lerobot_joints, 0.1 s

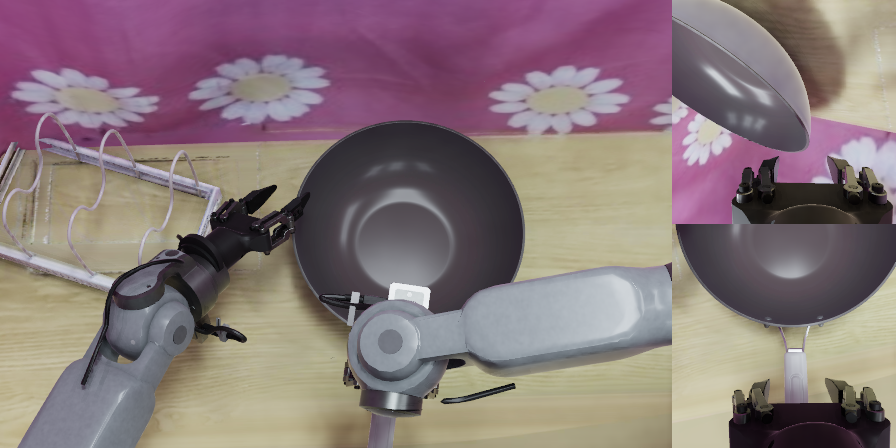R joints 23 58 -77 119 165 16 76, 309 -48 144, 7 -2 -100, -22 -97 0, 65. L joints 45 -55 5 -92 120 -25 -2, 574 60 127, 64 -60 -47, 42 79 -44, 56. Camera 116 34 1334, 32 -3 -95, -8 -100 0
{"right_j1.pos": 23.0, "right_j2.pos": 58.3, "right_j3.pos": -77.1, "right_j4.pos": 119.3, "right_j5.pos": 165.0, "right_j6.pos": 16.2, "right_j7.pos": 76.0, "right_grip.pos": 73, "left_j1.pos": 45.4, "left_j2.pos": -55.0, "left_j3.pos": 5.4, "left_j4.pos": -91.7, "left_j5.pos": 120.4, "left_j6.pos": -25.1, "left_j7.pos": -1.8, "left_grip.pos": 63}

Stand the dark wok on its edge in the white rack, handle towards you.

{"right_j1.pos": 21.8, "right_j2.pos": 58.5, "right_j3.pos": -77.9, "right_j4.pos": 118.4, "right_j5.pos": 163.7, "right_j6.pos": 16.1, "right_j7.pos": 75.2, "right_grip.pos": 72, "left_j1.pos": 44.2, "left_j2.pos": -57.2, "left_j3.pos": 6.9, "left_j4.pos": -88.2, "left_j5.pos": 121.8, "left_j6.pos": -23.7, "left_j7.pos": -2.6, "left_grip.pos": 62}
